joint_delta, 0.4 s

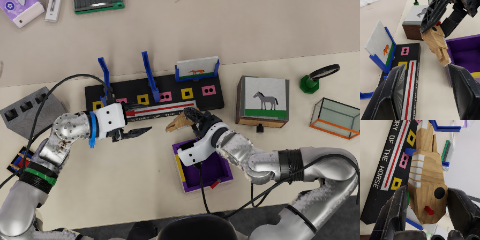R joints -88 -70 87 -48 7 46 14, 307 -31 153, 65 50 -57, 46 33 82, 38. L joints -69 78 -66 -3 -65 -4 -49, 304 70 192, 17 -90 -39, -98 -11 -17, 44. Camera 70 17 958, 28 -3 -96, -11 -99 0

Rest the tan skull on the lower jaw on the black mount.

R540521572512300506374462 L557482541498351573525501
